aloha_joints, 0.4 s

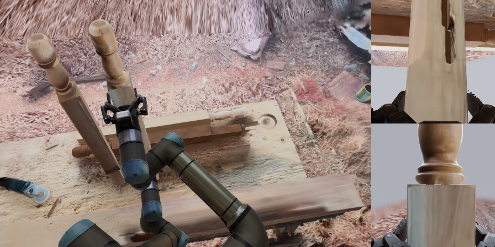R joints 128 -52 42 -173 -123 -181, 693 149 688, 100 7 5, 7 -100 0, 87. L joints 45 -58 115 -217 -43 -15, 686 150 230, 97 7 -25, -8 100 0, 87. Camera 0 -1 1483, 55 -4 -83, -16 -99 -5
[0.784, -1.013, 2.014, -3.779, -0.753, -0.268, 1.00, 2.228, -0.909, 0.727, -3.022, -2.147, -3.163, 1.00]

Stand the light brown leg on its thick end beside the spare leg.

[0.700, -1.106, 2.138, -3.770, -0.676, -0.318, 1.00, 2.275, -1.020, 0.915, -3.101, -2.192, -3.166, 1.00]
